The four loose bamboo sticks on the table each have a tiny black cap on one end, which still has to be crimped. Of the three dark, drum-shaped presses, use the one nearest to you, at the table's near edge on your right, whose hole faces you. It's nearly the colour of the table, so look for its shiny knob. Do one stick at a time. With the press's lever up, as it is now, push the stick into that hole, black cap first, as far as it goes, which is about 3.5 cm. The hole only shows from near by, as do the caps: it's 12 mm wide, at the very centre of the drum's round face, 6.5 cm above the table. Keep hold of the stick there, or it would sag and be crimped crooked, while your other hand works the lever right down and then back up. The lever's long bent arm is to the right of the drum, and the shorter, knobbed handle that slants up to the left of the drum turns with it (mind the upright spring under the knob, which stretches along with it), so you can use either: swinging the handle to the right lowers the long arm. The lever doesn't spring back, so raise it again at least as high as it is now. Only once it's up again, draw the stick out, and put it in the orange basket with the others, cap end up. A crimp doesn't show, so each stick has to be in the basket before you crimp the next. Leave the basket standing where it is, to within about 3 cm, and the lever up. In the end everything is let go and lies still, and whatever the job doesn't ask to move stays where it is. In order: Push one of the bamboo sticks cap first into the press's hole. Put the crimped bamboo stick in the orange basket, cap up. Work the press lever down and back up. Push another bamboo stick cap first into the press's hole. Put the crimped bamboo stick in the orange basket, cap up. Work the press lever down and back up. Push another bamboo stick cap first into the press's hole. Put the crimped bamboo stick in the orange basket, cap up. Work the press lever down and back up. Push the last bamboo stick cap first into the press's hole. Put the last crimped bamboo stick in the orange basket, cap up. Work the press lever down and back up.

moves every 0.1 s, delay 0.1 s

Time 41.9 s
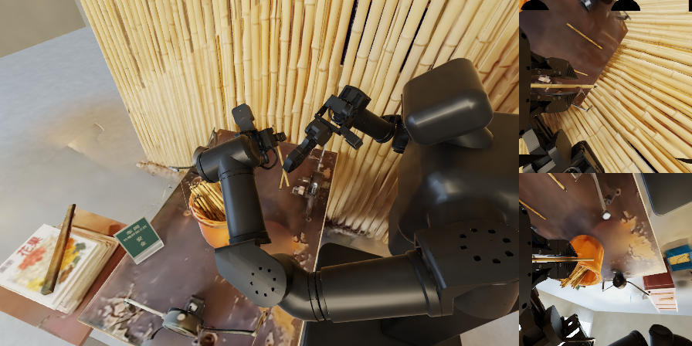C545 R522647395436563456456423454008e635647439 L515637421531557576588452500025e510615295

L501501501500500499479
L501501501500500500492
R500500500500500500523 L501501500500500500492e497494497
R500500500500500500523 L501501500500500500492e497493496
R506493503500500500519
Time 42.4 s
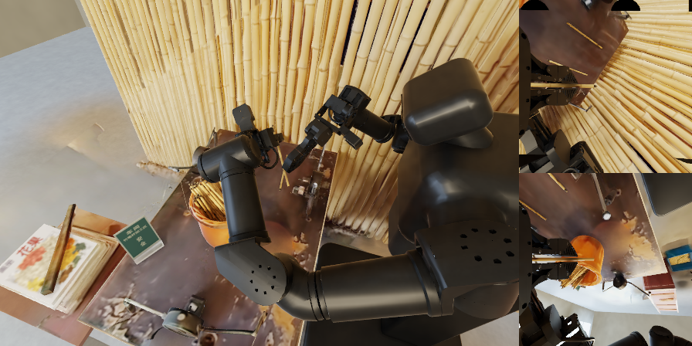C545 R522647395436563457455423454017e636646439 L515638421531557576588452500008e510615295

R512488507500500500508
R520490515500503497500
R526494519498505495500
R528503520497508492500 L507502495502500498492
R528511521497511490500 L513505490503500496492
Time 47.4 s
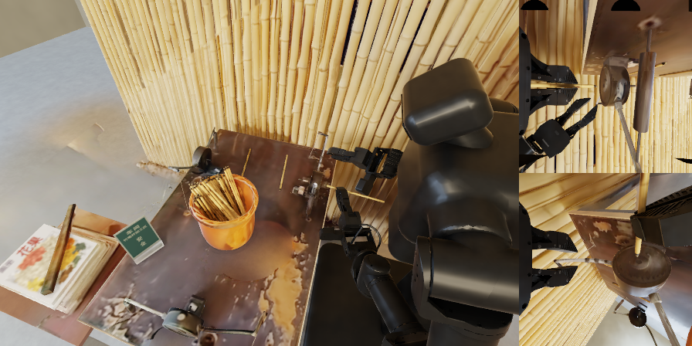C545 R573675449447546571427433488030e685615407 L580692414497499600500400499008e593662270

R498501501
hold
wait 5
R499502501 L498499499
R497503503 L495499498
R497502505 L494498497
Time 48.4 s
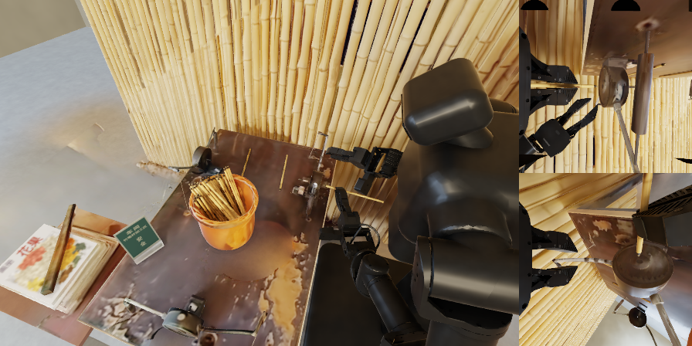C545 R572676450447546571427433488030e685616408 L579692414497500600500400500008e592663271

R496502505 L494499499
R496502505 L495499500
R496502504 L495500501
R497502505 L495500501
R497503505 L495500501
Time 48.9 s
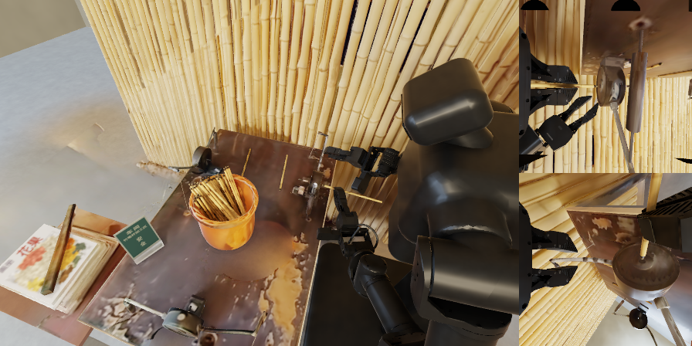C545 R571677452447546571427433488030e683618410 L577692414497500600500400500008e591663270

R496502505 L495500501e491501500
R496502504 L494500501e490501500
R496502505 L496501501
R497503504 L495500501
R496502505 L493500501
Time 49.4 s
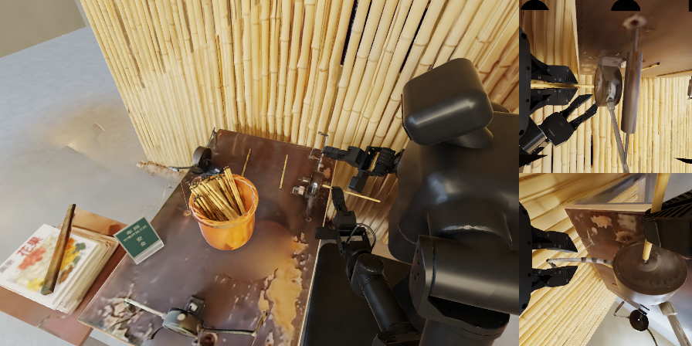C545 R569679454447546571427433488030e682620411 L576692414497500600500400500008e588663271

R496503505 L492500502
R496502505 L492500502
R497502504 L492500502
R496502504 L492500502
R496502505 L492500502
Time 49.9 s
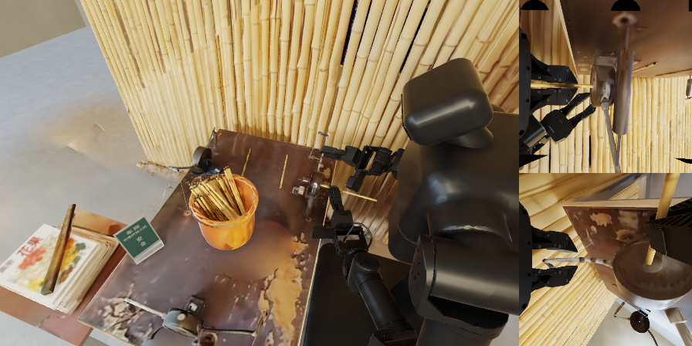C545 R567680456447546571427433488030e681622413 L573692415497500600500400500008e587663271

R498501503 L493500502
L493500502e490501501
L493500502e489501501
L495500502
L495500502
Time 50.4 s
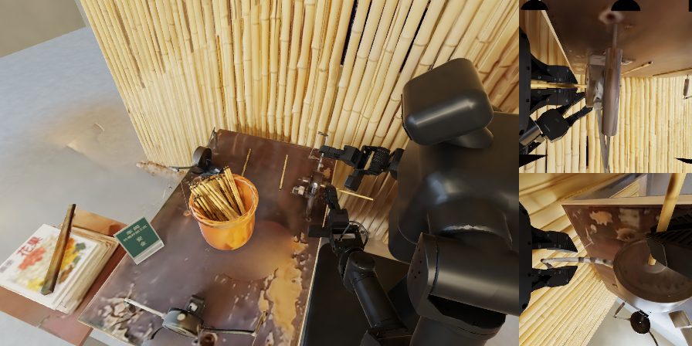C545 R567681457447546571427433488030e680623413 L570692416497500600500400500008e583664272

L495500502
L495500501
L494500501
L494500501
L495500501
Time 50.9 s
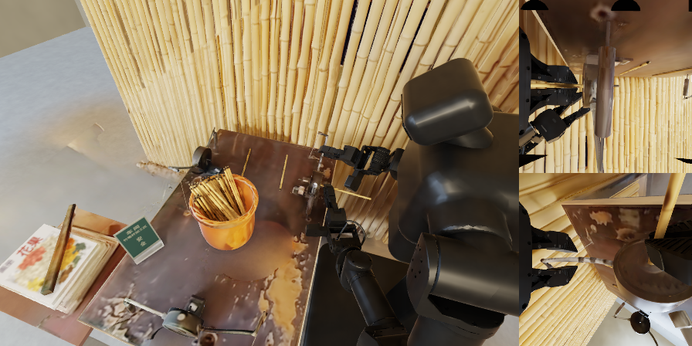C545 R567681457447546571427433488030e680623413 L568692417498500600500400500008e582664273

L494500501
L492500502
L491499502e491500501
L500500500500500500492
hold
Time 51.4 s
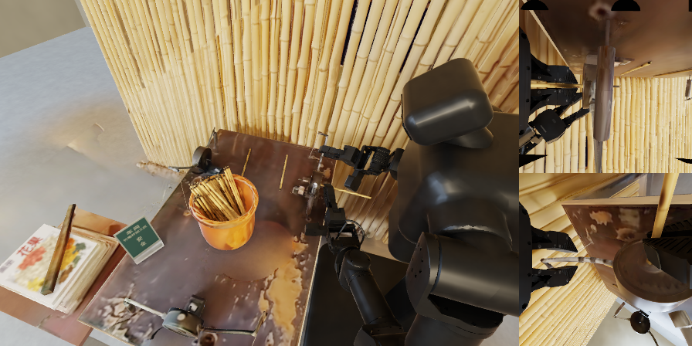C545 R567681457447546571427433488030e680623413 L568692418499500600499400500008e581664274

hold
hold
hold
R500500500500500500477
R500500499500500501477
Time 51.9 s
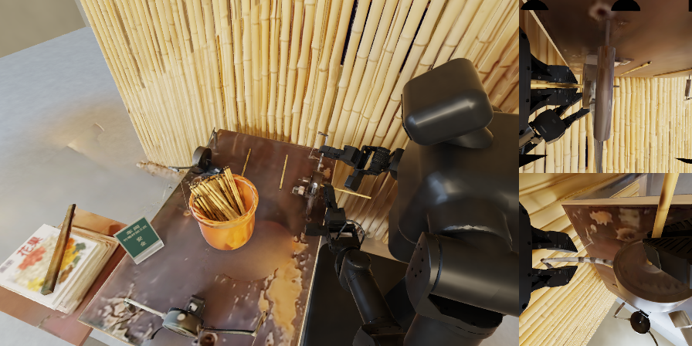C545 R567681457447546571427433488027e680623413 L568692418498500600500400500009e580664273

R500500499500500501483
hold
R501507502496501502500
R502514503491501503500
R502518503488500504500
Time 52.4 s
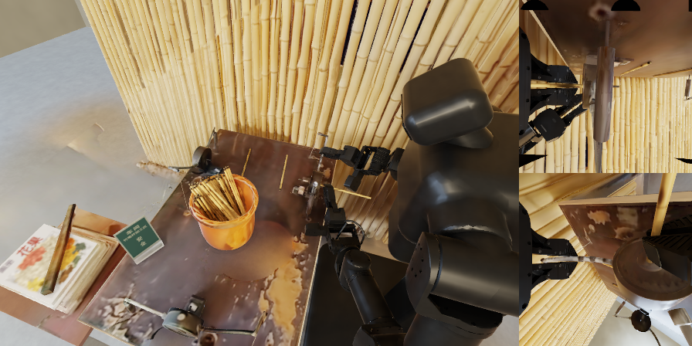C545 R567682457446547569429431491010e680622414 L568692418498500600500400500009e580664273

R501520503487499505500
R501520502486499505500
R501520501486500504500
R500519499487500504500
R500520499487500505500
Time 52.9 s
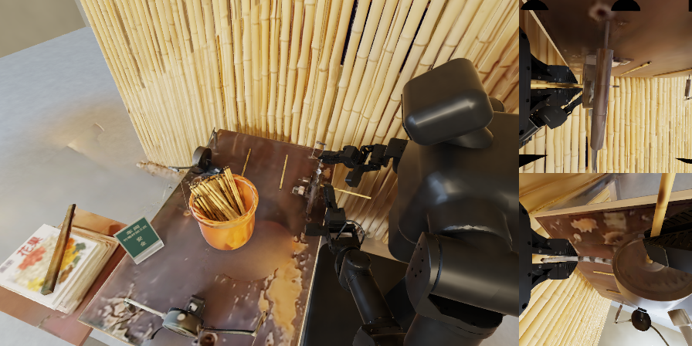C545 R567692459441558557435425509010e681617421 L568692418498500600500400500009e580664273

R500512499492499503500
R500510498494499502500
R500512498492500503500
R500510498494500502500
R500508498495499501500
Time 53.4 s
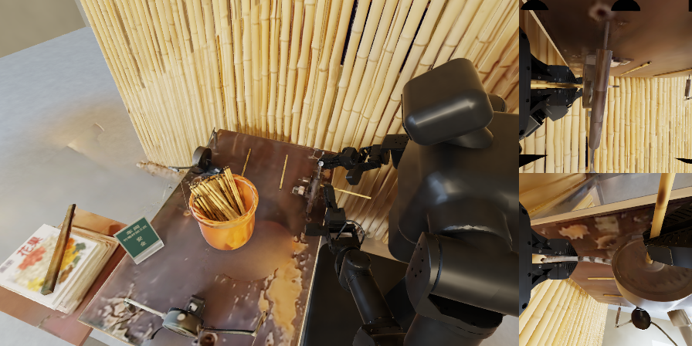C545 R567699458437562547439423521010e681615424 L568692418498500600500400500009e580664273

R499509498494499502500
R500507498495500502500
R500506498496500501500
R499507498496500501500
R500505498497500501500
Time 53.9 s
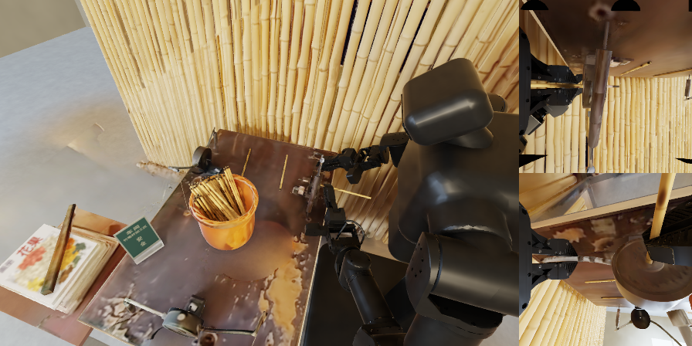C545 R566702457436564542442423527010e681614424 L568692418498500600500400500009e580664273

R500504498498500501500
R500504498497500501500
R500504498497500501500
R500503499
R500503499
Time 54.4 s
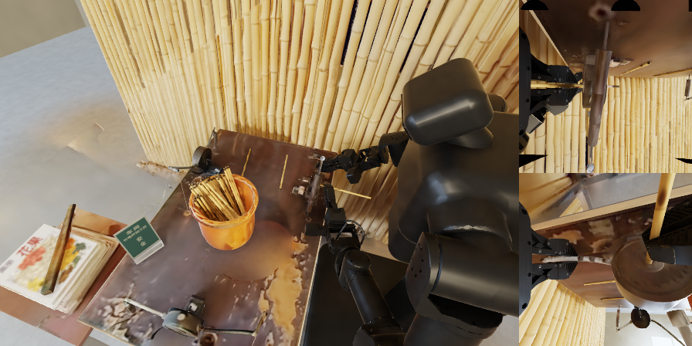C545 R566704457434564539443424530010e681615424 L568692418498500600500400500009e580664273

R500503499
R500502499
R500502499
R500502499
R500502499
R500502499
R500502499
R501496500503500498500
R502489502508500496500
R502483503512500495500
R502480503513500495500
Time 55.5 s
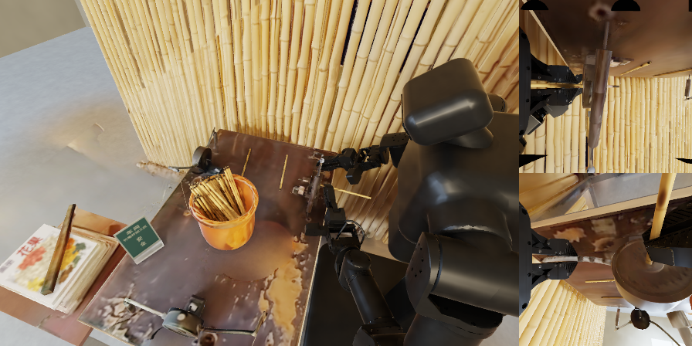C545 R567701457436563545440423523010e681615424 L568692418498500600500400500009e580664273

R501480502514500494500
R501479501514500494500
R500479500514501495500
R500479499514501495500
R499480498514501495500 Le493500500
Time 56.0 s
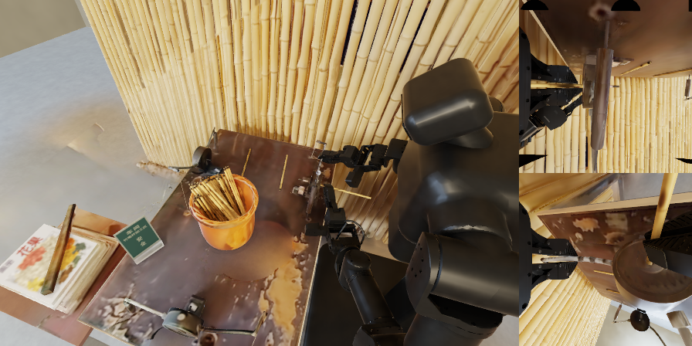C545 R567689458442555560432426502010e680618422 L568692418498500600500400500009e580664273

R499480497514500495500 Le493500500
R499483497511500496500
R499487497509501497500
R500493498505501498520
R500499500501500499520
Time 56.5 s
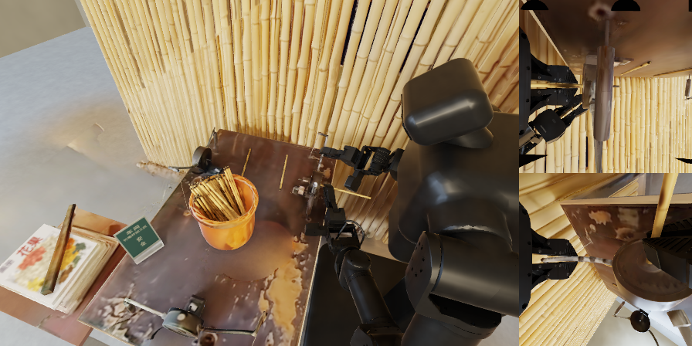C545 R567681457446545571427433488012e680622416 L568692418498500600500400500009e579664273

R504496493500500500515 L509500497
R509491487500500500505 L517500494
R509486479497500500500 L529501490
R505482475496500500500 L537501488
R490481478493500499500 L530491483501504503491
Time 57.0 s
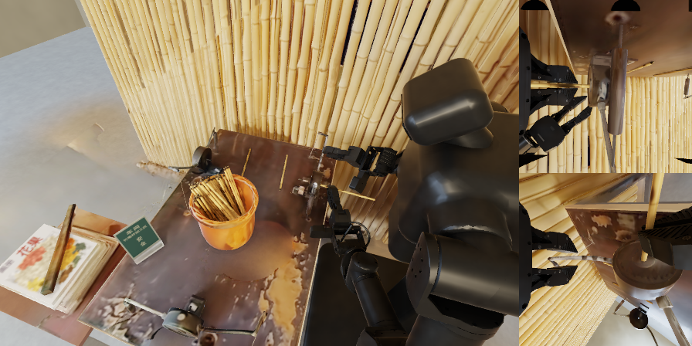C545 R569676451446546571427433488028e681621413 L573692415497500600501400500009e581663271

R478484483489500498500 L519480480501506509491
R466483490489499499500 L505473480502504512491
R462485494490499499500 L499470481503503513491
R459487498490498500500 L494471483502502513491
R458489501490497501500e463534529 L491472484502501513491
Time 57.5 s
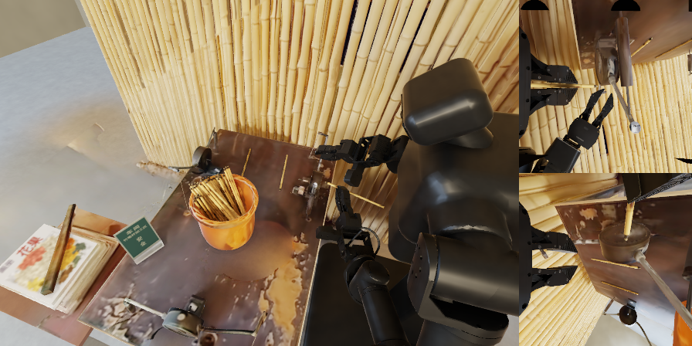C545 R558672443450563560422437501028e675629416 L576681406502497600519402497009e579660260

R459493503490497500500e458531532 L489471486503500512491
R458495504490497499500 L486473486502499512491
R459498506490497498500 L484473487502498512491e497492484
R459499507491497499500 L483473488502497512491e498492486
R461502509491497498500 L482475488502496511491
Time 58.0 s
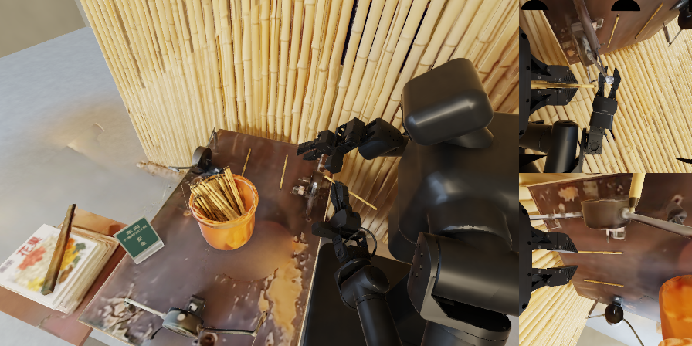C545 R540673442451577542419443510028e656642428 L568666399500493600541409494009e574656251

R463506508490497497500 L482476488502496510491
R463506510491497497500 L480476490502496510491
R464508510491496497500 L479476491502496511491
R465510510491496496500 L479476491502495511491
R466511511491497495500e461496522 L478477491502494510491e499495492
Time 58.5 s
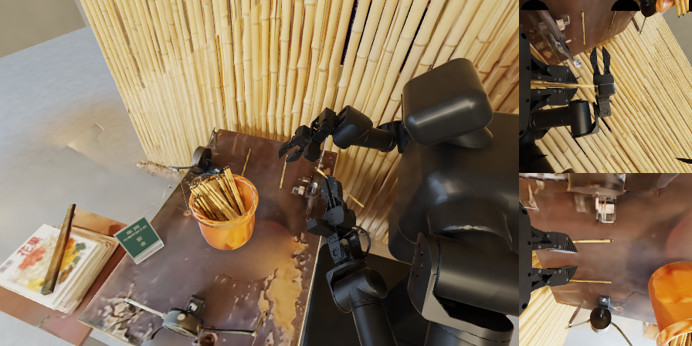C545 R523679444456587522413452515028e636647437 L557653393493489599559419495009e571653246

R466513510491497495500e460493522 L478478491502494510491
R466513510492497494500 L477479491501494509491
R466514509492497494500 L476480492501493509491
R466513508491497493500 L475478493501493509491
R467514506491497492500e455487513 L475480494501493509491
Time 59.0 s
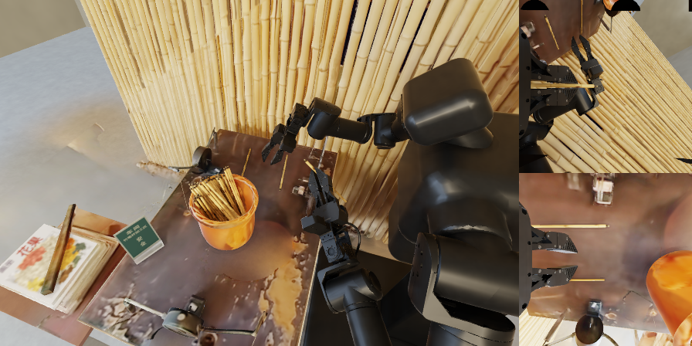C545 R507688447466594505407466516028e616645444 L544641389483483597572431501009e568651243

R467512506492497492500e454483512 L475480494502492509491
R469510508494498492500 L474482494501492509491e500501501
R471508506494499492500 L474482495501492508491
R473506502495498493500 L472482495501491508491
R475505502495498493500e459479501 L472483495501491508491
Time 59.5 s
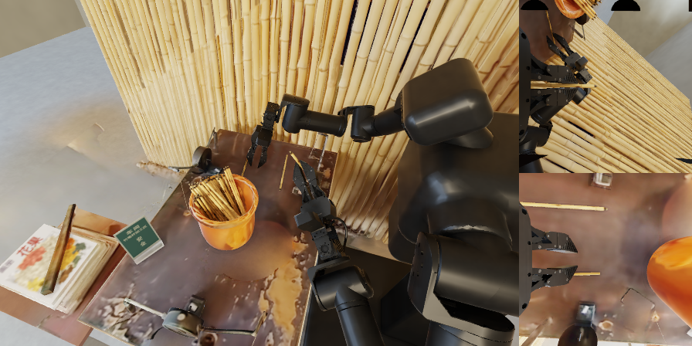C545 R493695449481598491403483516028e594639446 L529630385472477593582443511009e567651244

R478503501496499494500e463478501 L471483496500491508491
R480501504498500495500 L470485496500491507491
R483500500498500496500 L470485497500490507491
R486500499498500496500 L469487497500489507491
R488500499498500496500 L469488497500489506491e500507512
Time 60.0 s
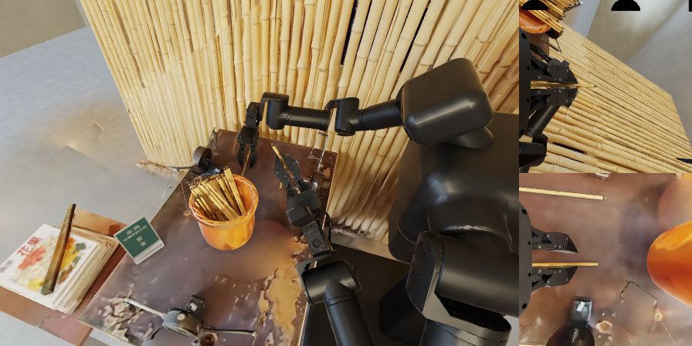C545 R485698450492599485401494516028e577631444 L514620382459471587586455525009e564652247

R490499500498500497500 L467490497499489506491e500508513
R491499500499500498500e483484498 L467491497498489505491
R493500500499500498500e486485499 L466493498498488505491
R496499502 L466494499498488505491
R497498501 L465498500497487504491
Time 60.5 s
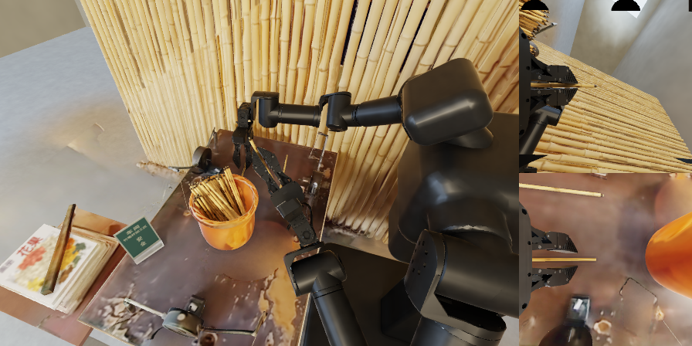C545 R481699449497598482401500516028e569625442 L497614380445467577583464543009e562655254

R498499499 L464501500496486502491
R498499499 L465504500496486501491
R498499499 L466509500494486500491e500507520
R498499499 L467515501493486498491e501507521
L470521501492486495491
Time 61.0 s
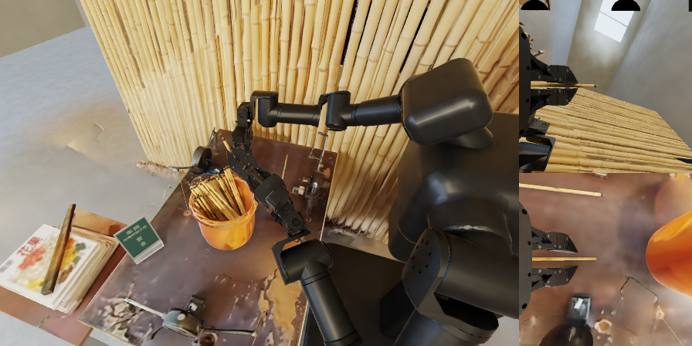C545 R481698449498598482401500516028e568624442 L479615379428470563570470565009e559658263

L474527502490487493491
Re501495505 L481531503490489492491
Re501494506 L486534503490490491491
R502500505 L493537504491493491491
L498535504491494491491
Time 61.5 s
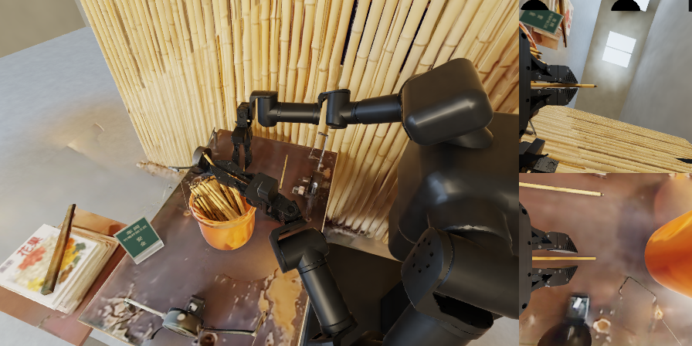C545 R481698449497598483401500515028e568623443 L467628378413490548549474583009e559660271

L500535504492495492491
L503531505493497492491
L503530503494498493491
L504526503495499495491
L504519503497500497491
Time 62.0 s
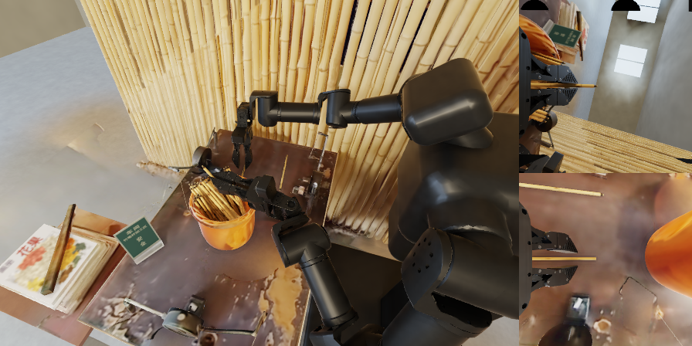C545 R481698449497598482401500516028e568623443 L465642378409505541539478589009e560661274

L504517503497500497491
L504517502497500497491
Re500495504 L504514503498500497491
Re500494505 L504513503
R501500503 L504514503498501498491
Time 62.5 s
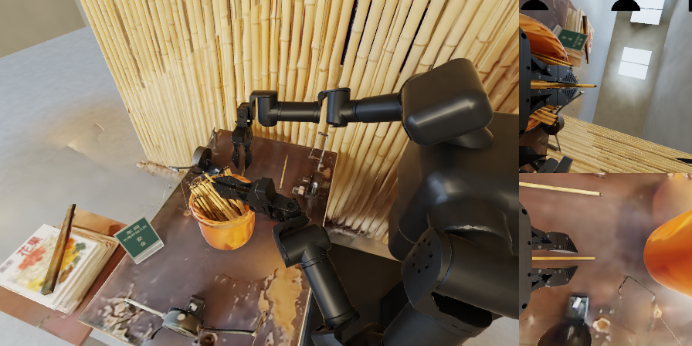C545 R481698449497598482401500516028e568622444 L465647378409510540537479590008e561662274

L505514503498501498492e496498496
L505514503e496498496
R500500498 L504512503
L503510503498500499492
L503510502
